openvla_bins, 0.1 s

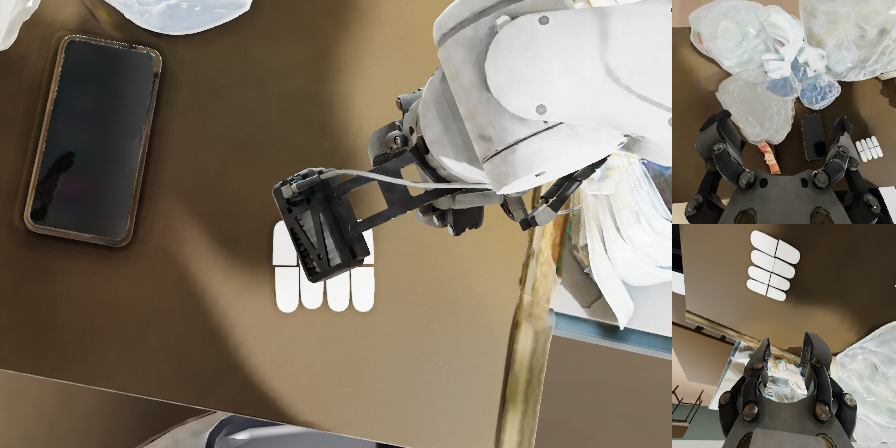R 59 -32 811, -18 18 97, -39 -92 10, 43. L -249 -179 639, 9 -65 75, 96 27 12, 120. Camera 880, 18 -18 -97

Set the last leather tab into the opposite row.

done
